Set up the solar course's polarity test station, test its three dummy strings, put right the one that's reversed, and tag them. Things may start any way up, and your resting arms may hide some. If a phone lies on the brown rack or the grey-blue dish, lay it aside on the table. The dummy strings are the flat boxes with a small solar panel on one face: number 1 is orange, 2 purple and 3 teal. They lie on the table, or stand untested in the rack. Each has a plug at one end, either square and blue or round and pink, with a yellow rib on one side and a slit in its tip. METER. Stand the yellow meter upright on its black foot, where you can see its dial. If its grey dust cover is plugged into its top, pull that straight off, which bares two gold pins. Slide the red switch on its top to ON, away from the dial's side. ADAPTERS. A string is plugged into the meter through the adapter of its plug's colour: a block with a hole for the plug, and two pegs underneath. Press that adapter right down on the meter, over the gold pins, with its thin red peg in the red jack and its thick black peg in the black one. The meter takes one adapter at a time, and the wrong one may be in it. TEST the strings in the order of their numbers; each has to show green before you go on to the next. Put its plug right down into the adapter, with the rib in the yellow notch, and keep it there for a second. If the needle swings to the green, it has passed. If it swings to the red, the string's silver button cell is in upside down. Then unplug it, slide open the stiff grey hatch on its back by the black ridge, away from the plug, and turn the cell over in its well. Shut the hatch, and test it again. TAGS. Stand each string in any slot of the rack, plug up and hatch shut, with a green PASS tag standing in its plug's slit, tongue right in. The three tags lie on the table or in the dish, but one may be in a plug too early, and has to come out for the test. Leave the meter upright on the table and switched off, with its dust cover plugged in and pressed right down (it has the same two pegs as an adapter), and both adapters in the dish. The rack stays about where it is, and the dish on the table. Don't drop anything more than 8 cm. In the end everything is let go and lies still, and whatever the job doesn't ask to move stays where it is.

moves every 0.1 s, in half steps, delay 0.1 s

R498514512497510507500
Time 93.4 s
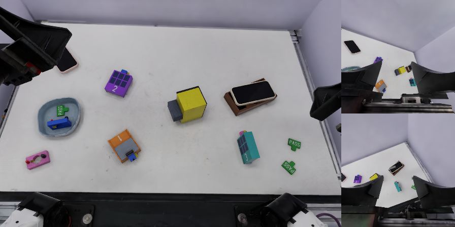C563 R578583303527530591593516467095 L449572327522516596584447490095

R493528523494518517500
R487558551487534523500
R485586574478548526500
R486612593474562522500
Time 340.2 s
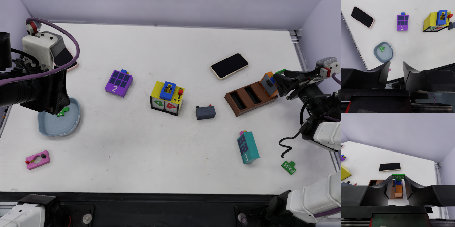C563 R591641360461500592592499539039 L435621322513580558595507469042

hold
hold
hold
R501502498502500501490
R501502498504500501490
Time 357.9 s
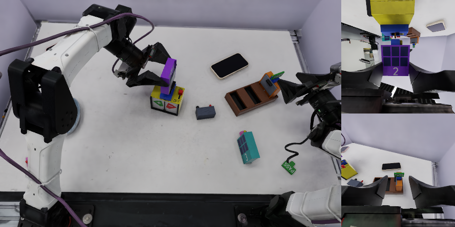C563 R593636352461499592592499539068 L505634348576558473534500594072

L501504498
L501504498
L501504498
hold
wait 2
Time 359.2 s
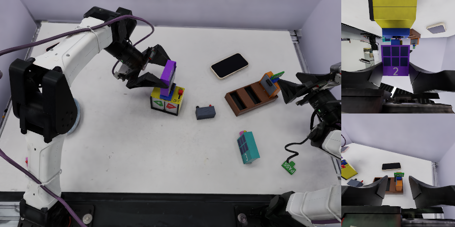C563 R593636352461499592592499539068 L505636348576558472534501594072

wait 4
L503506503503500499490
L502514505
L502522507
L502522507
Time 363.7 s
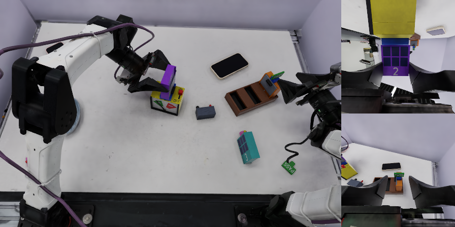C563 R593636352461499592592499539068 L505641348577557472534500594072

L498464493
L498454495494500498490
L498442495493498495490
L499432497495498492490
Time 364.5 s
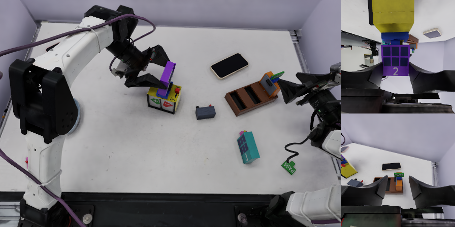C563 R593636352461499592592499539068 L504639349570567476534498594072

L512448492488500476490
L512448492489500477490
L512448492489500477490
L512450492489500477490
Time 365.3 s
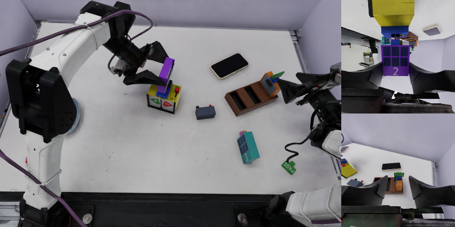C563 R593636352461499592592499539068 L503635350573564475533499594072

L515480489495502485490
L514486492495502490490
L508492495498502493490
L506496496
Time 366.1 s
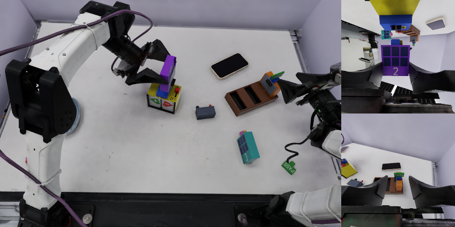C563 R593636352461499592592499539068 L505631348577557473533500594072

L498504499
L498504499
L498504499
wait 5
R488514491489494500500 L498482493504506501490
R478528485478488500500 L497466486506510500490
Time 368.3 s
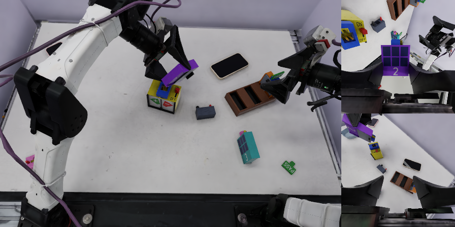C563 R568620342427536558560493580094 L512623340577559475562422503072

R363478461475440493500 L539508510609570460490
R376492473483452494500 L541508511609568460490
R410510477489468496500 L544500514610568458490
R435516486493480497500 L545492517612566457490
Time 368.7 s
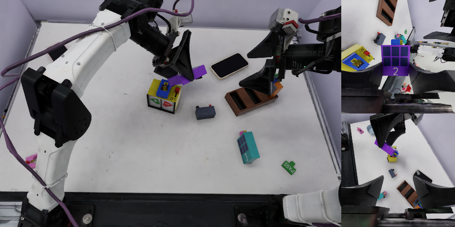C563 R548614340415543531532496595094 L516628340577559477543424450072

R464512489494490498500 L549478518614566453490
R481506493496496500500 L550474521614564453490
R491504495 L551462519612562452490
R494504493 L554452516609558453490
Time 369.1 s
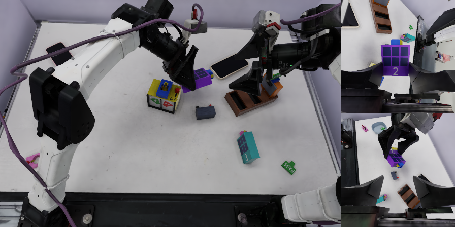C563 R542616339414544525526496596094 L521634342579557478512451414072

R493504491493498502500 L548446509595550457490
R493506489493498502500 L545444506581542460490
R493506489493498502500 L533446504559530469490
R493506489493498502500 L525448503543522476490
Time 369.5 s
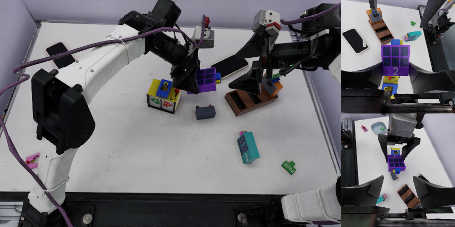C563 R542616340414544526527496596094 L527635343582553480486485402072

R495506490493498502500 L517450500530514481490
R495504492 L513450499521510484490
R498504493 L513450499516508485490
R498502495 L511450498514506486490
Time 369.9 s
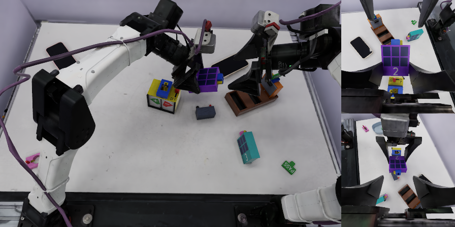C563 R542616339414544524526498596094 L528635344583552481480495402072

L511450498514504486490
L511450498513504488490
L510454497511504487490
L508464496508504490490
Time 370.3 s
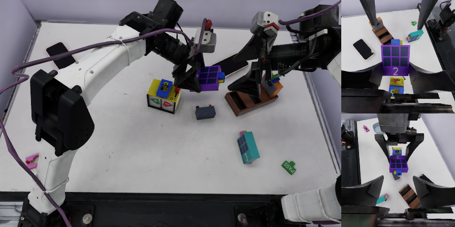C563 R542616338414545524526499597094 L529633344584550481479499402072

L504478500505502493490
L501494503
L499504502
L499508502
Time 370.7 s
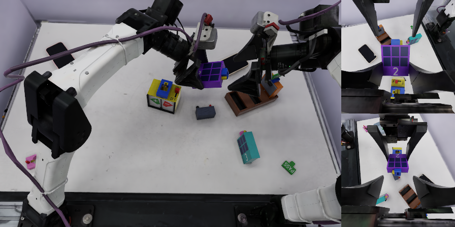C563 R542616338414545524526499597094 L530628343586547481477503403072

L499508502
L499508502
L497508501
L497508501
L497508501
L497508501
L497508501
R490502509503502499500 L497508501
R480506518503504499500 L497506501
R468510522 L499506502
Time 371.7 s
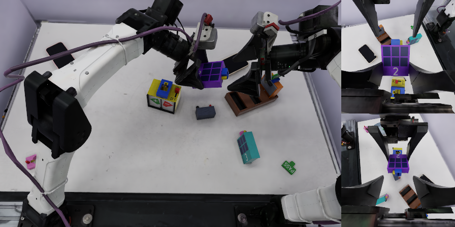C563 R541617338413544523526500597094 L530628344586547481477503403072

R465512525503506497500 L500506500
R465514525504506495500 L500504500
R467516526503508493500 L499504502
R474516522503506493500 L499504502
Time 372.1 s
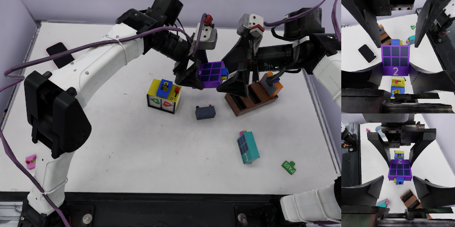C563 R534619338412543521523501597094 L530628344586547481477503403072

R482516521503506493500 L499504502
R495516519503506493500
R503514520503508493500
R507512520503508493500
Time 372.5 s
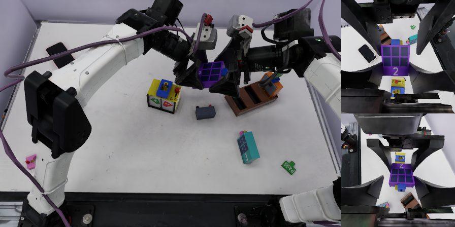C563 R530620338412543519522501597094 L530628344586547481477503403072

R507510520503508493500
R508510518503508493460
R508510518503508493460
R507508515502506494460
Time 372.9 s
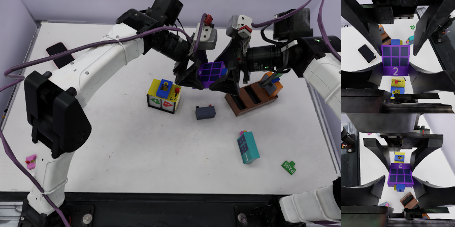C563 R530620340413544521524500597078 L530628343586547481477503403072

R504506508499504497460 L500502504
R504506508499504497460 L500502504
R504506508499504497460 L500502504
R504506506 L500502504
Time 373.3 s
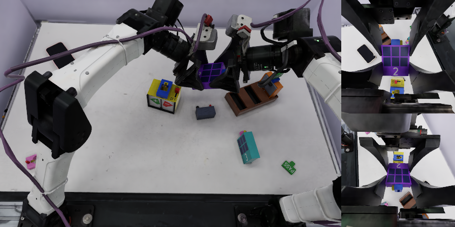C563 R530620340413544522524499597072 L530629343586547481477502403072

R504506506 L501502503
R505504504 L500502504
R505504504
R506504502
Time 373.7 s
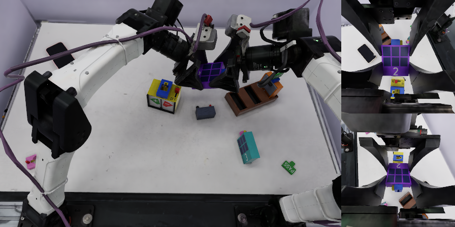C563 R530620340413544522524499597072 L530629343586548481477503403072

R504504501
hold
hold
hold
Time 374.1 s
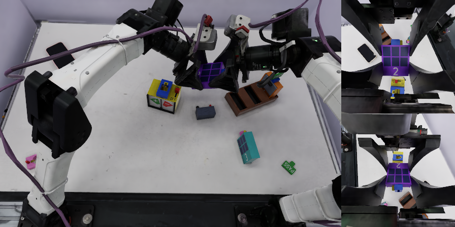C563 R530621341414545522524499597072 L530629343586548481477503403072

hold
L502498501500500500524
L502498501500500500524
L502498501500500500523
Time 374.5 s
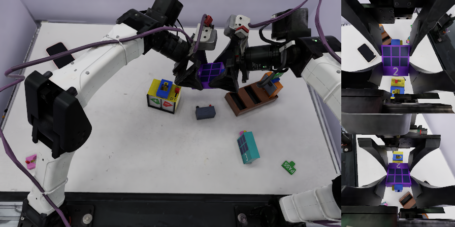C563 R530622341414546523526500597072 L530629344586548482478503403082

R495490496505494504490
R493480495509492505490 L499504497
R493480495509492505490 L500506496
R493480495509492505490 L499506497
R493480495509492505490 L497508497
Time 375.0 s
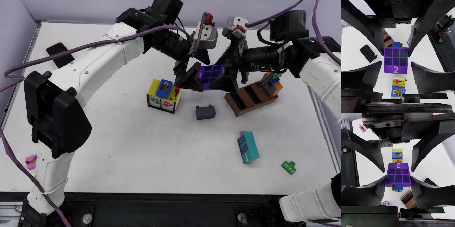C563 R531624341416548524528503596072 L530628344586547482478504403094

R493482495509492505490 L497508497
R495484496507494505490 L496508492
R497486497506496502490 L495506490497502503500
R501488498 L482502491
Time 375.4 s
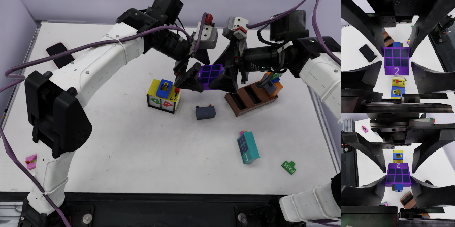C563 R530623341414546522525501597072 L530628344586548482478503403094

R500490500 L467496492495504502500
R502490501 L454486498
R502490501 L445474503
R504496500501502496490 L448466513501502496500
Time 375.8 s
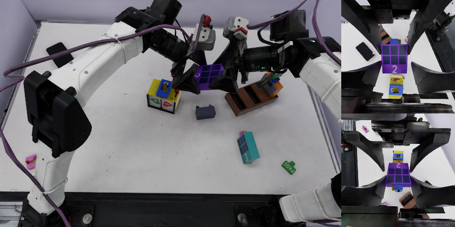C563 R530622341414546521524500597072 L527629343585550481477501403094

R507502498500502494490 L456466514502500494500
R526518505504502478490 L473478503
R544534514506504462490 L488488493498504495500
R577550529511498436490 L495488490498506495500
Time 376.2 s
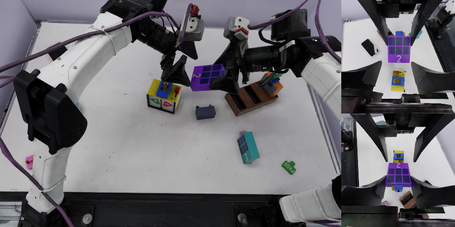C563 R531621340415547521523498597072 L521626347585550484479503402095

R605570539513494413490 L497486490500506494500
R632586541509484397490 L497486490500506494500
R650596533502474386490 L498490493498504493500
R659588519494462385490 L498490493498504495500
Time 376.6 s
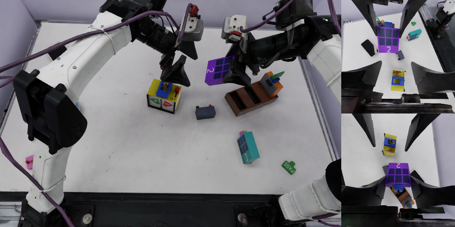C563 R542624347433569526516479597072 L521625346585550483478503402095

R661576509490454385490 L498492495
R657568503483446391490 L497496497
R649562500479442396490 L498496499
R630570500474448411490
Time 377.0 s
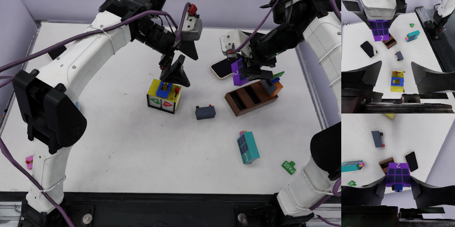C563 R561630352466592519486476596072 L521624346586548481477503403095

R614578498471454423490
R580588498475470446490
R554590503484482464490
R538586491484492475490
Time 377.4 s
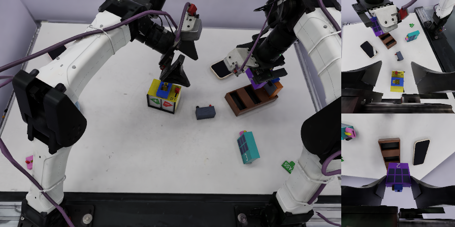C563 R574637354491599508462489592072 L521624345586548481477502403095

R531580486484496479490
R528558489487500482490
R527542491489500483490
R524532492491500484490
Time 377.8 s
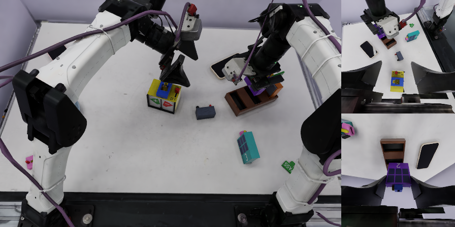C563 R575644353493600505459493591072 L521624345586548481477502403095

R525532490489500483490
R526532488489500483490
R526532486489502485490
R524530488489500485490
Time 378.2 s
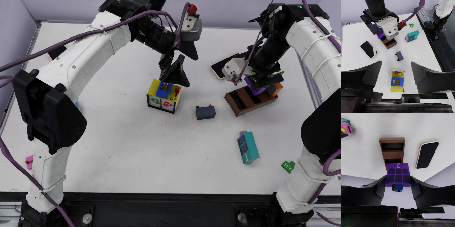C563 R575644353494600505459493591072 L521624345586548481477502403095

R518524492492500488490
R512516496495500492490
R506508496
hold
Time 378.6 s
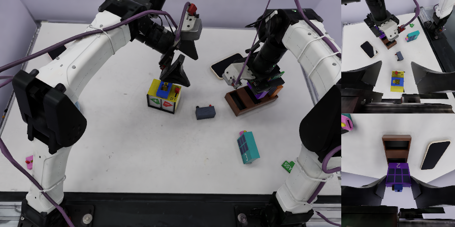C563 R578647352500600501459499591072 L521624346586548481477503403095

hold
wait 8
R496504500
R494512500
R494520493
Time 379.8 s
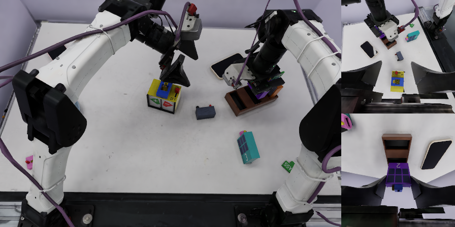C563 R578648352501600501459499591072 L521624346586548481477503403095

R493522489498500499490
R495510492
R494496500
R496492500
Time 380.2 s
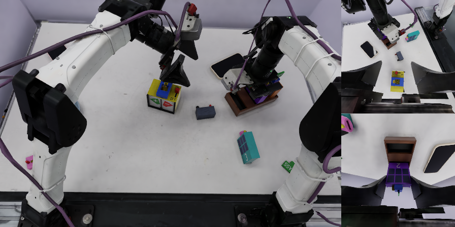C563 R578652350501600498459502591072 L521624346586548481477503403095

R496492500
R496492499
R496492499
R496492499
R496492499
R497492501
R497492501
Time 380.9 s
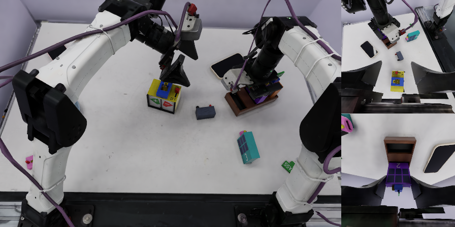C563 R578652350501600499459502591072 L521624346586548481477503403095

R497492501
R500492500
R500494500
R500496500
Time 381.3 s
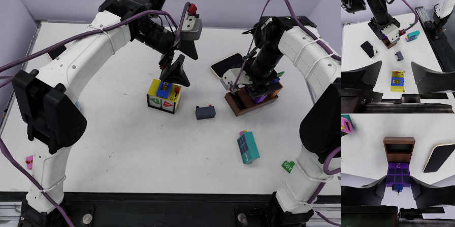C563 R578652351501600500459501591072 L521624346586548481477503403095

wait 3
R498498499
R494498500503500499490
R494498500
R496498499
hold
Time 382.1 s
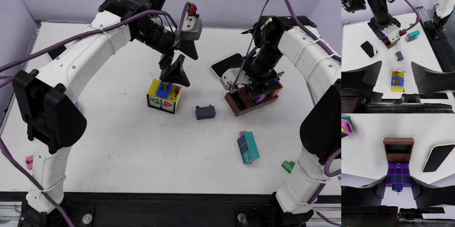C563 R577651350501600501459500591072 L521624346586548481477503403095

hold
hold
hold
hold
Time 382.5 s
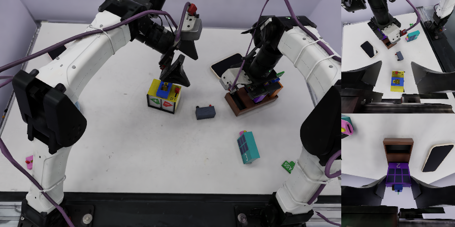C563 R577651350501600501459499591072 L521624346586548481477503403095

hold
hold
hold
hold
R504498501
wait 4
R501504503
R502508505
R503510503
R504514501
R503514499
R503512499
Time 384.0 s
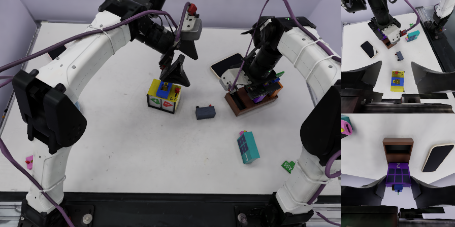C563 R577651350501600501459499591072 L521624346586548481477503403095

R502506501
R502506501
R502506501
R502504501
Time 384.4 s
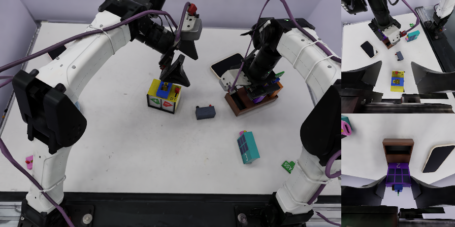C563 R577652350501600501459499591072 L521624346586548481477503403095

R502504501
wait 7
R502494494498498499490
R504486491496498500490
R502478494
R501468496498500499490
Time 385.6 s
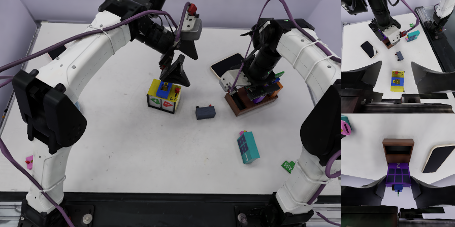C563 R577652350501600501459500591072 L521624346586548481477503403095

R501468503
R500474506
R499484504
R499488502
